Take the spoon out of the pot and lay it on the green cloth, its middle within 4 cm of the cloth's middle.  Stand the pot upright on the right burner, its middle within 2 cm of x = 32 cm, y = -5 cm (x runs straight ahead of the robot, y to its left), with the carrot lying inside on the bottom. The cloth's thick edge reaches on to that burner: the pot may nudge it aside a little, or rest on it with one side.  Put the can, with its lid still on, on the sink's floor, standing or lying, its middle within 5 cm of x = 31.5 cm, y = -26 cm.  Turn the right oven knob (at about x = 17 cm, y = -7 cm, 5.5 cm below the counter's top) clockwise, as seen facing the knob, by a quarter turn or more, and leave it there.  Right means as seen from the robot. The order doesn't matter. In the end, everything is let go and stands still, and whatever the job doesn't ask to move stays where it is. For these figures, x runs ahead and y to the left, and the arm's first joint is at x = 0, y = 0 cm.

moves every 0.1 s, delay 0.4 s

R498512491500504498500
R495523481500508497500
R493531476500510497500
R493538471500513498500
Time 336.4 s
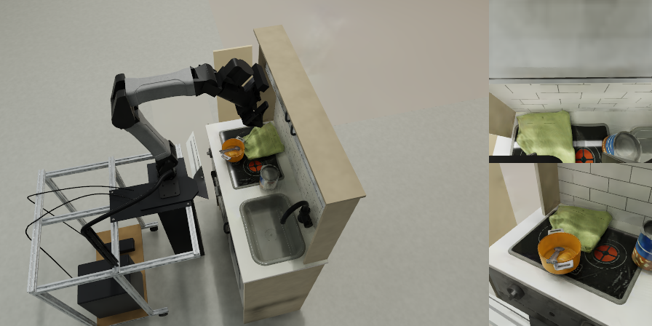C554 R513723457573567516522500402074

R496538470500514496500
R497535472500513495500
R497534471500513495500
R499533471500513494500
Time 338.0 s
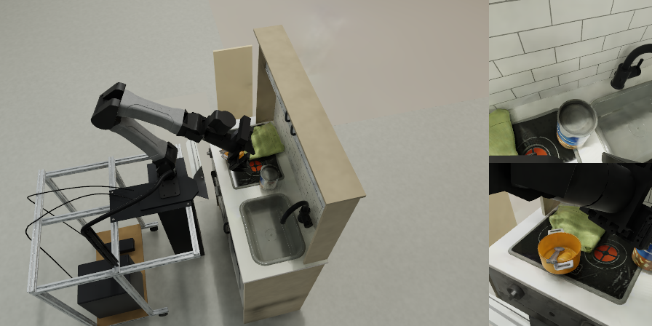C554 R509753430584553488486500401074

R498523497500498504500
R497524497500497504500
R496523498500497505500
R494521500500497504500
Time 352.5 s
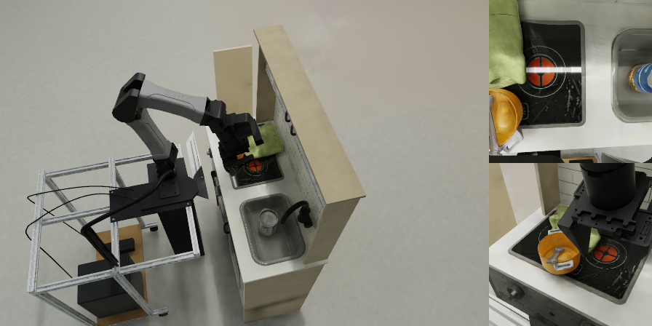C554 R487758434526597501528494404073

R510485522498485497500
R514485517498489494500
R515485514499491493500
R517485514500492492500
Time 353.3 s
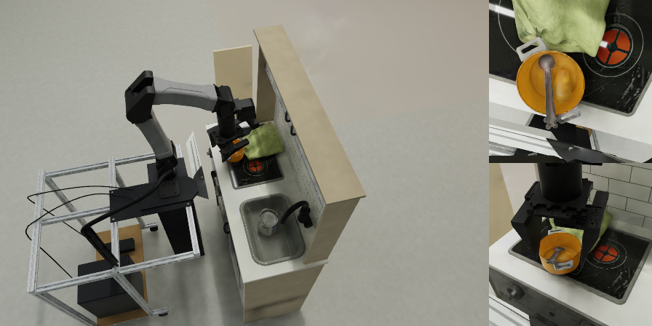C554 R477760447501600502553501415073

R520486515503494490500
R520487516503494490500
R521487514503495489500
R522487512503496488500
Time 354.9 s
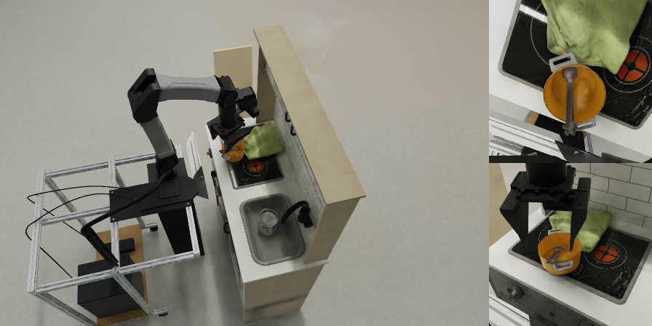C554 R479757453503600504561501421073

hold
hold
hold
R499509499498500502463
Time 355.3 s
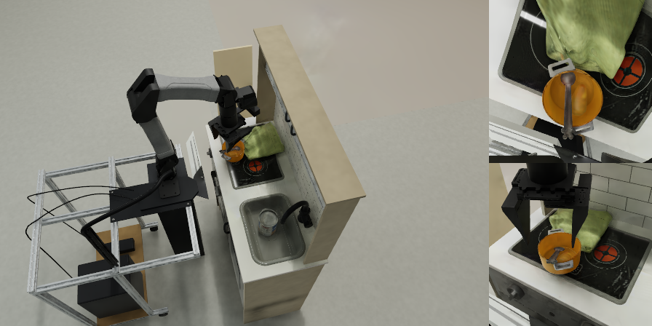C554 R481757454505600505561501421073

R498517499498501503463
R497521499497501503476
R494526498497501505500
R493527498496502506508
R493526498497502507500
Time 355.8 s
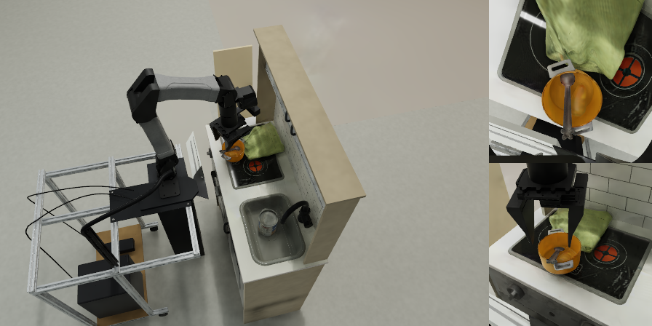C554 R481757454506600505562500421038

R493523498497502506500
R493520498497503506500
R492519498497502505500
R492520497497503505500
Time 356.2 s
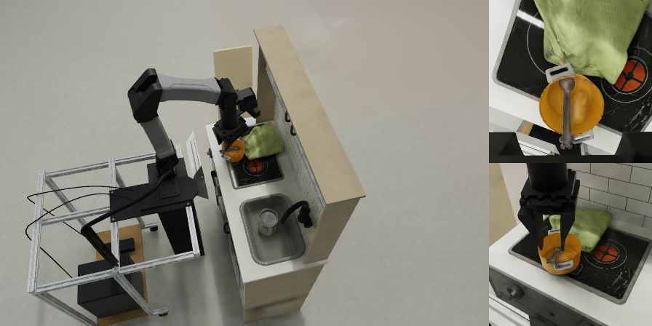C554 R482761454506600503563499422034

R491521497498503506500
R491520497498503506500
R491517497498503506500
R491514497498503506500
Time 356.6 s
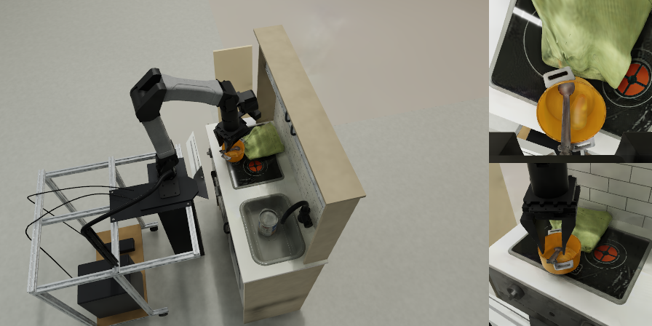C554 R482764454506600503563499422034

R491513497498503506500
R490513497498503506500
R490512496498503506500
R491510497498502505500
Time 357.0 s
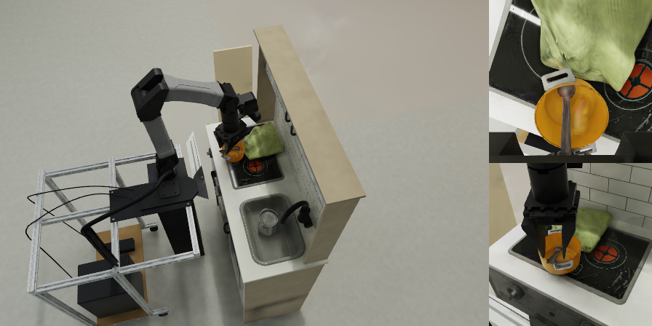C554 R482766455506600503563499422034

R494505498499502503500
R497502499
hold
hold
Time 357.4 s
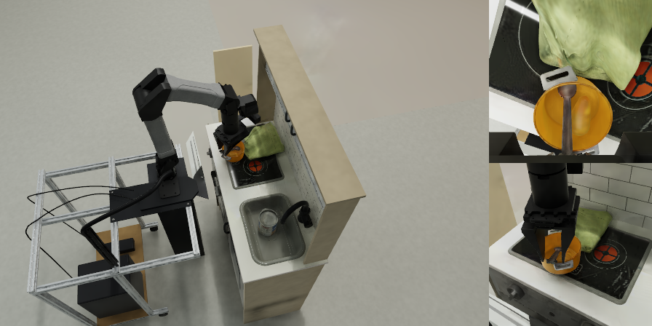C554 R481768454502600502562500422034

hold
hold
R500500500500500500466
R500500500500500500465
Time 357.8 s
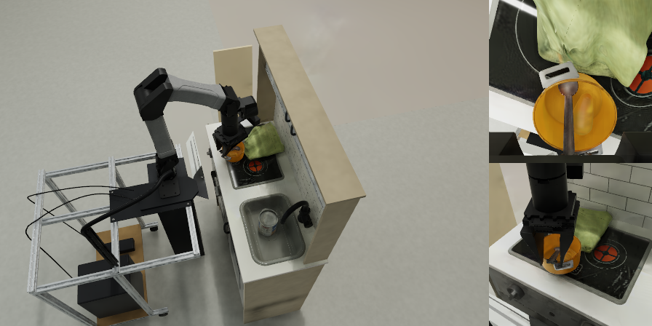C554 R480769454501600501561500421034

R500500500500500500479
R500500500500500500484
R500500500500500500484
R500500500500500500484
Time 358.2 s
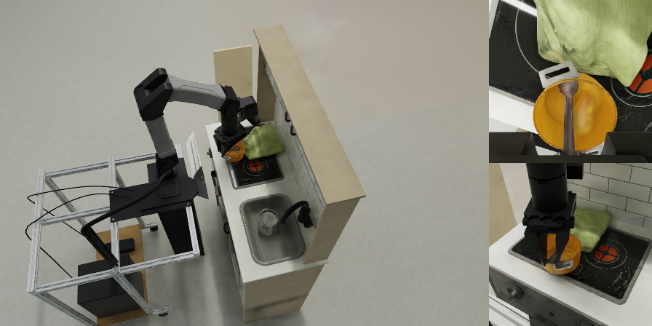C554 R480769454501600501561500421016

R498489498501500499490
R495478497502500498490
R496467498503500495490
R497457499505500493490
R514466508508502489490
R527479515511504486490
R525490515510504489490
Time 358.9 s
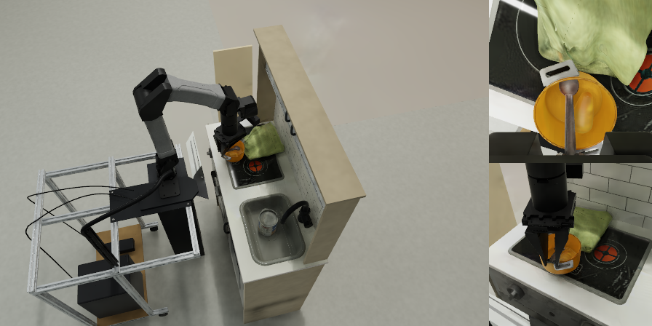C554 R479767453502600501561500421016

R533495521512505486490
R541498525514505483490
R539499524513505484490
R540504525513505485490
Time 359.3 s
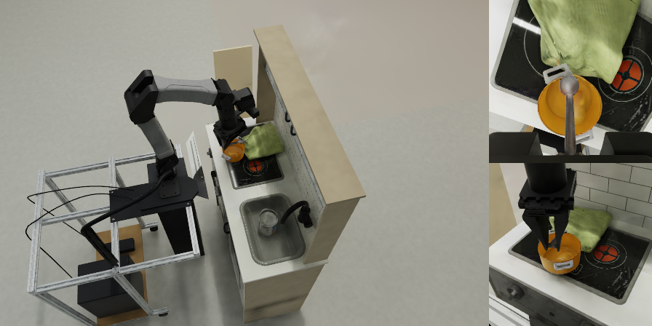C554 R483760455513599506559498419016

R537508524512505487490
R536511524511504489490
R528507520509503491490
R524507518508502493490
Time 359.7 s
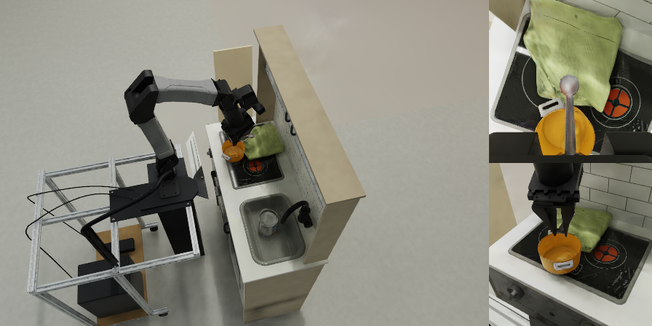C554 R492760459526596513555496416016

R519507515507502495490
R516509513505501497490
R512509512504501498490
R510507511504500498490
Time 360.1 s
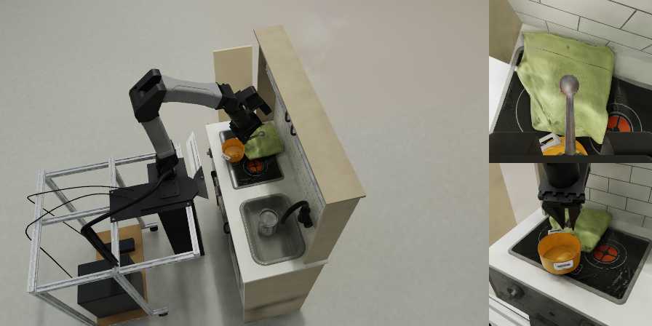C554 R502764464537591518549497413016

R509506510504500498490
R508506510503500499490
R507507510503500499490
R507507509
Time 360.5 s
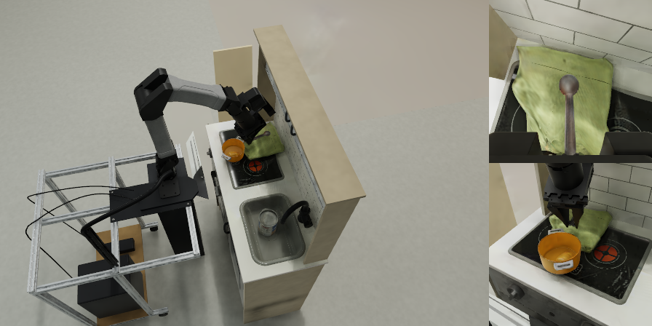C554 R506767466539590519547498412016

R505504508
R503502507
R501500507
R500501506
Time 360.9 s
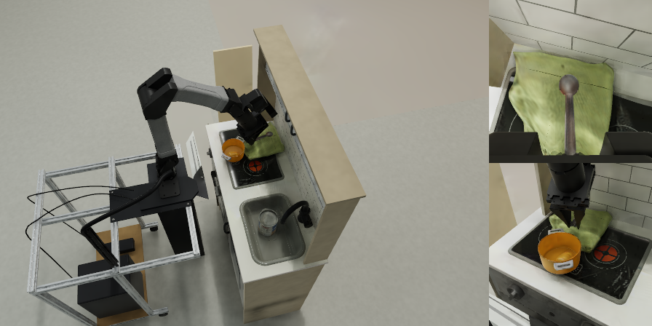C554 R508769467540589519546498411016

R500501506
R500501505
R499501504
R499500503
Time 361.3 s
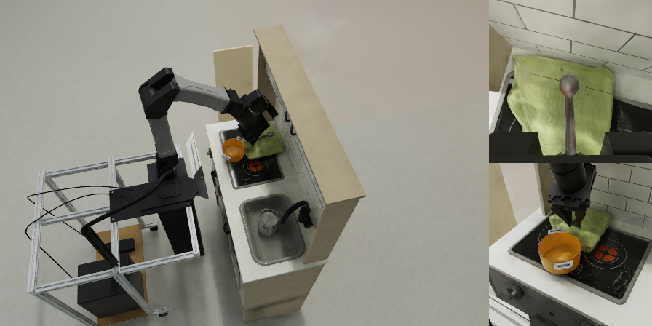C554 R508770467541589519546498411016

R499500502
R500500502
hold
hold
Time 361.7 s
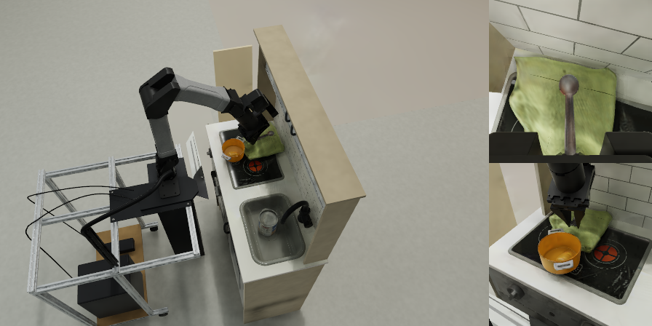C554 R509770468541589520546499411016

hold
hold
hold
R501503500499500501490
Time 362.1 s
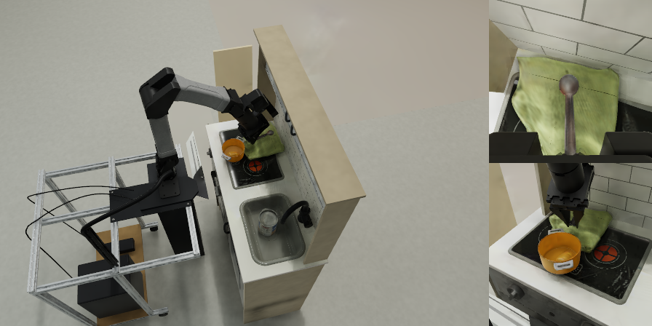C554 R508770469540589521547500412016

R501506501498500503490
R502507502498500504490
R504505502498500504490
R506501502498501503490
R506500502497501503490
R504500501497500502490
R503499500
R502499498
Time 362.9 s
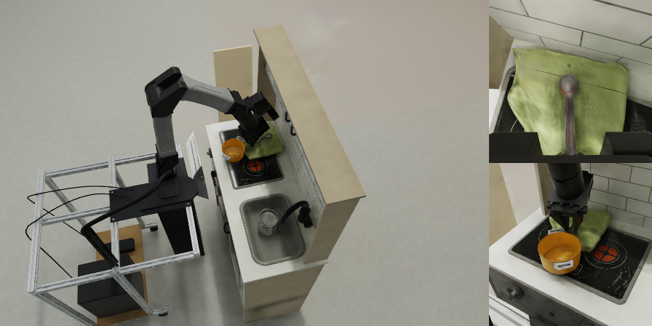C554 R508775469536591520547501412016

R502499498
R502499498
R502499498
R502499498
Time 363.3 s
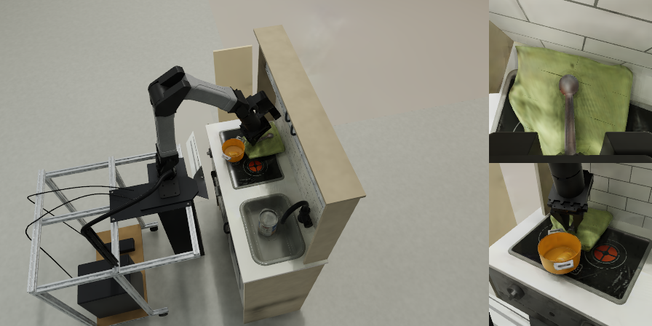C554 R509775470534592519547501412016

R502499498
R502499498
R501499498
R501499498
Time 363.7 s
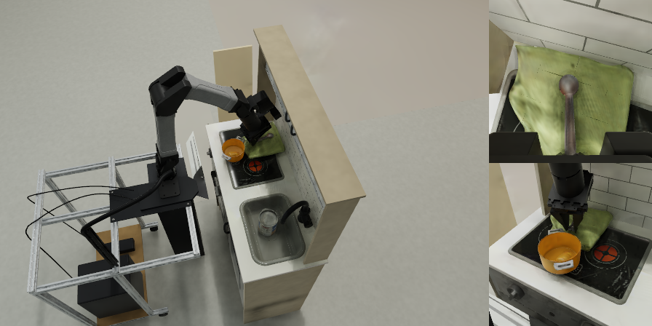C554 R509775470533592519547501412016

R501499498
R501499498
R501499498
R501499498500501499516
R501499498500501500516
R501499498500501500516
hold
R498500502
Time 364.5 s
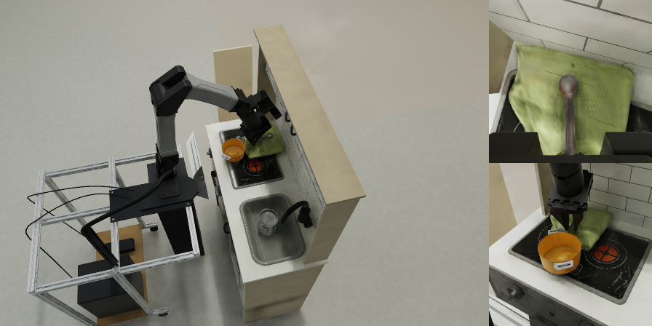C554 R509775470533593518547500412017

R498500502
R492490501503499498500
R485480500505499495500
R472469498504500496500
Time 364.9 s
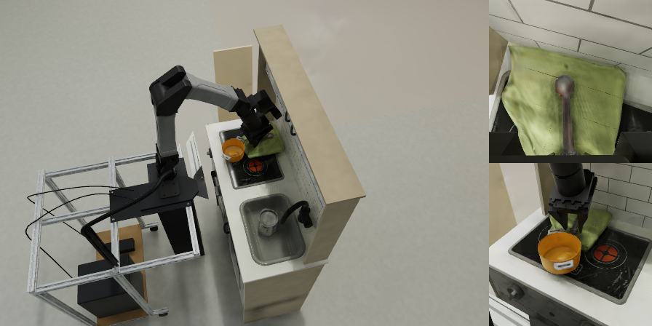C554 R509775469534593516546498411033

R462461497503501497500
R455467497501502501500
R447481495499503506500
R444494491496504510500
R455502489495504510500
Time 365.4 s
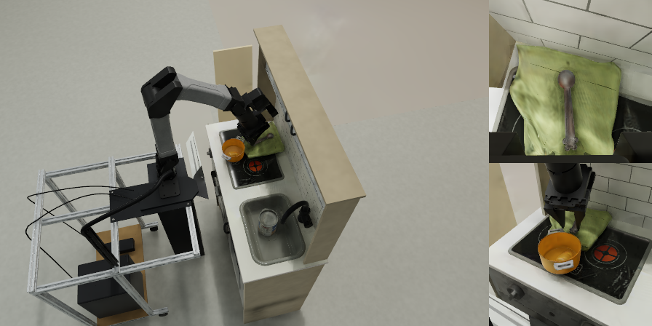C554 R506766469540590519546498411033

R461504488495504508500
R466505488496504505500
R467505488496504503500
R471504490497503502500
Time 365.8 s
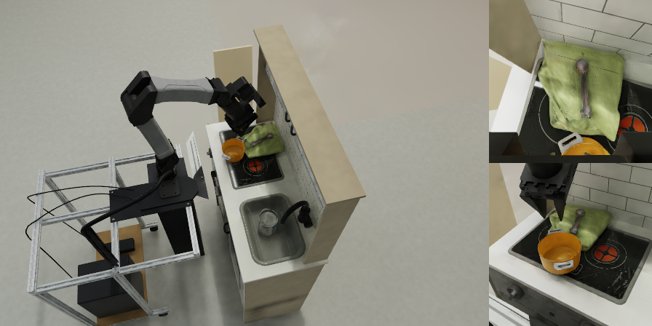C554 R494759470538590521546501411033

R477503491497503501500
R481504491497503501500
R482504491497503501500
R482504491497503501500
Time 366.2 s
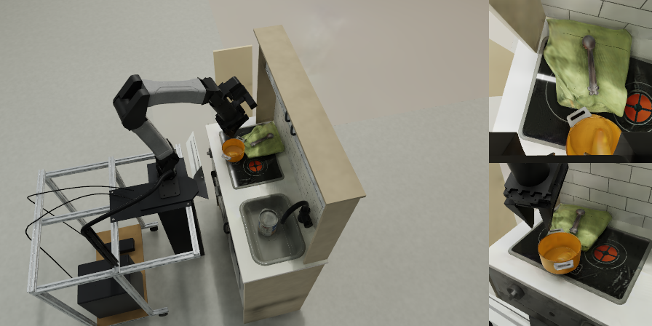C554 R486760469535592519545501411033

R482504491497502501500
R483504492497502501500
R486504492497502502500
R489504492497502502500
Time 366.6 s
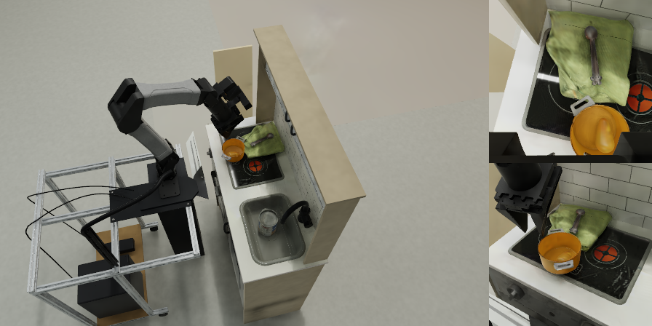C554 R483760469536592518544501410033

R491504492498502501500
R492503492498502501500
R492503492
R493503493
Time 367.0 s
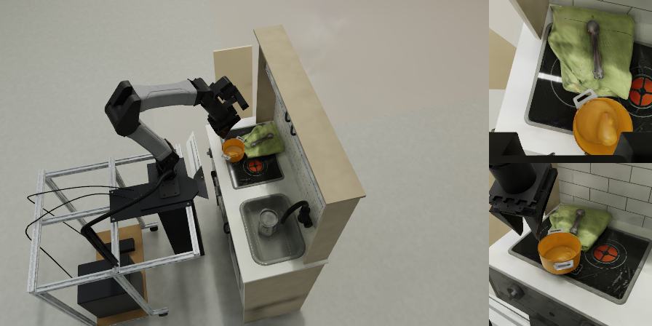C554 R480760468535592518544501410033

R494503493
R496502495
R498501497
hold
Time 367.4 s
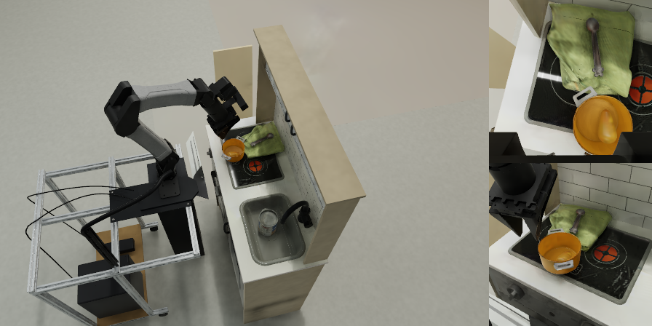C554 R479760468535592518543501410033

hold
hold
R510505505
R520510509
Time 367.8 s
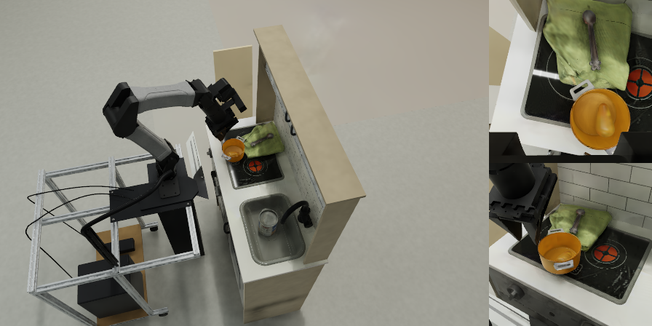C554 R478761466535592516542500409033

R520510509
R526510513
R529507514503499495500
R530507514503499494500
R526507512503499494500
R522507510504499494500
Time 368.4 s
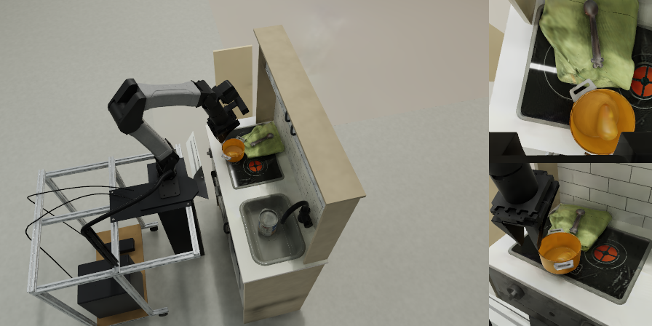C554 R479764467531594513542499409033

R518508508503498495500
R514508506502498496500
R511510505501498497500
R510510505502498497500
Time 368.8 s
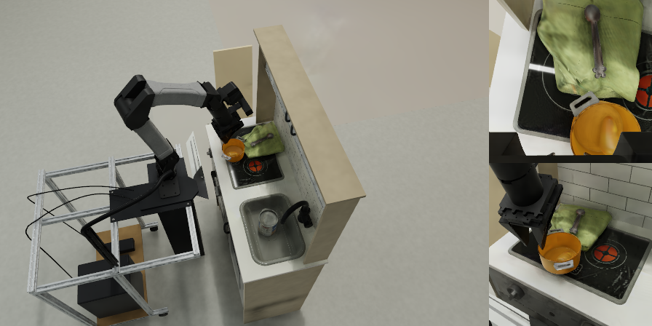C554 R483767469532594514541499409033

R510511504502498497500
R510512504501498497500
R511508505501498497500
R511505505502498497500
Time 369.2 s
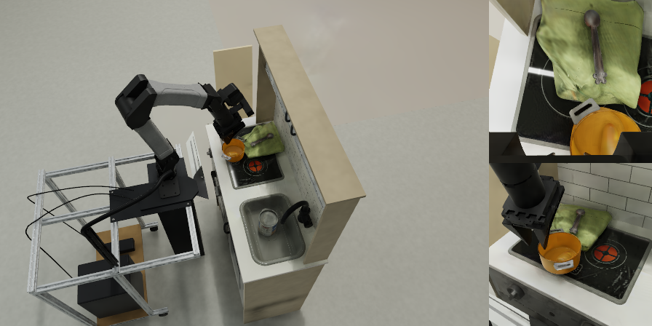C554 R484770469533593514541499409033

R511503505502498497500
R511503505501498497500
R510502504501498498500
R510502504501498498500
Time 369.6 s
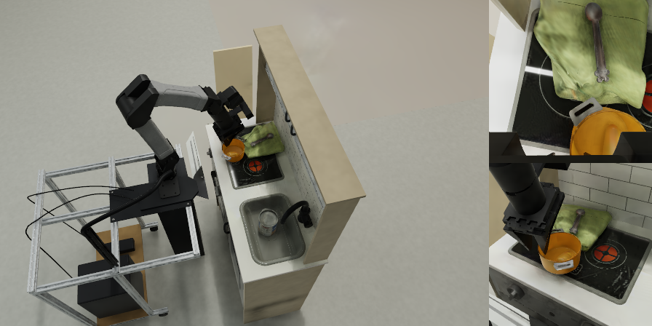C554 R484772469533593514541499409033

R509501504
R507499504
R505498503
R503498502
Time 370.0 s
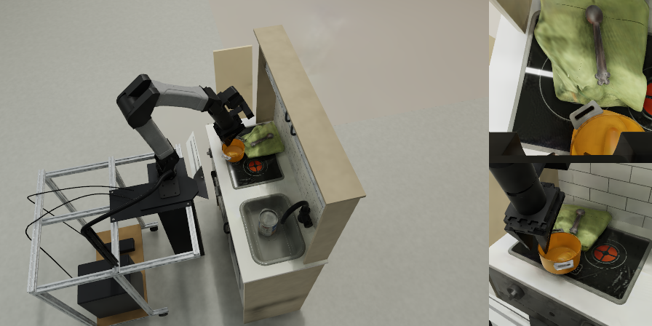C554 R485773469533593514542499409033

R501498502
R501499502
R500499502
R500498502
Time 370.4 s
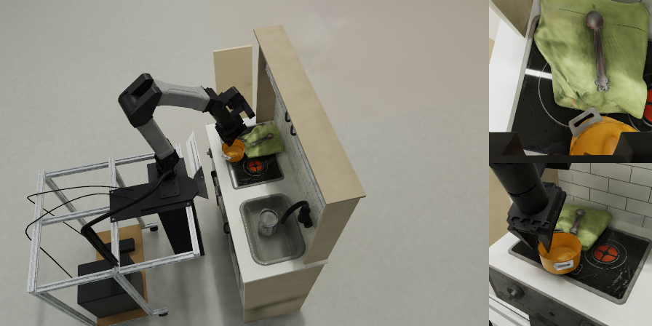C554 R486773469535593515543499410033

R501498502
R501498502
R500498502
R500498501
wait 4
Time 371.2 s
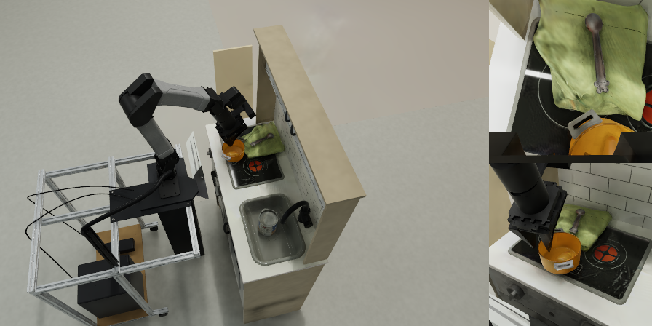C554 R487773470535592515543499410033

R499500500500500500467
R499500500500500500467
R499500500500500500482
hold
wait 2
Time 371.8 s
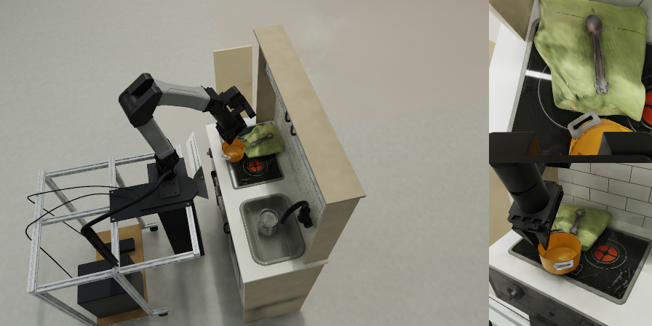C554 R487773470535592515543499410002

R498497499
R498495499
R496483497
R495471496
R506470486
R517476477
R515490475
R516500474498498504498
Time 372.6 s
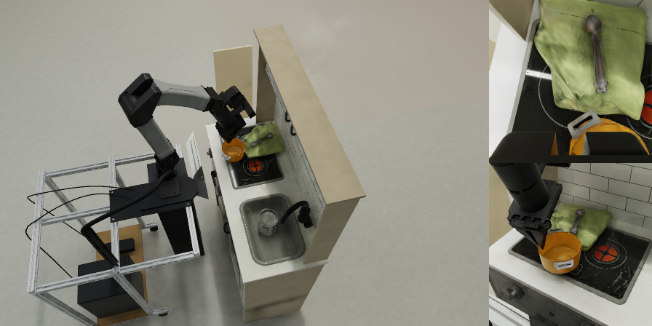C554 R486770470535592515543499410002

R517507477498496505498
R520508478498495504498
R516505482498496502498
R515503488499495501498
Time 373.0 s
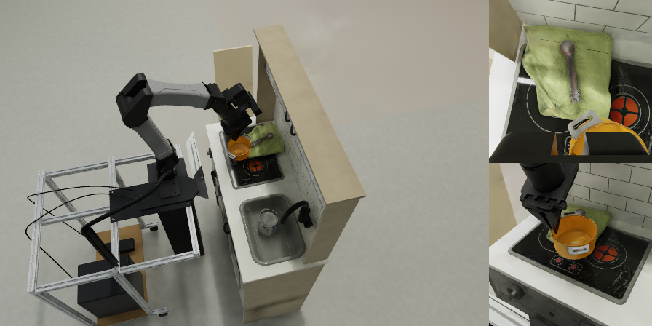C554 R493763464539591516538499408002

R515502490500495501498
R516503489500496501498
R514503489
R511503492499497500498
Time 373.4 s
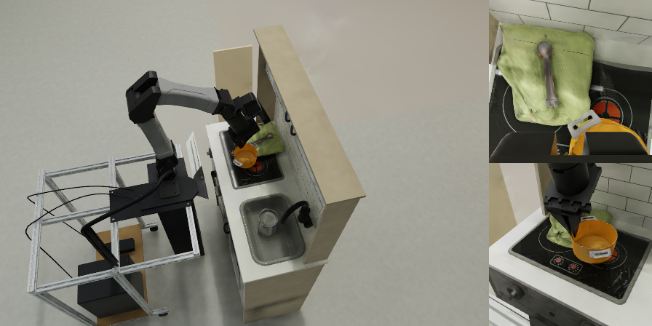C554 R499765457536592515540500408002

R510503494
R510502494
R511502493
R512502493
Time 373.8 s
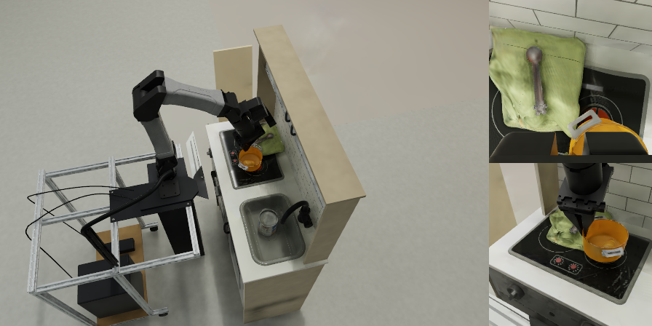C554 R503765454535593515541500409002

R510502494
R508502496
R506501498
R505501499
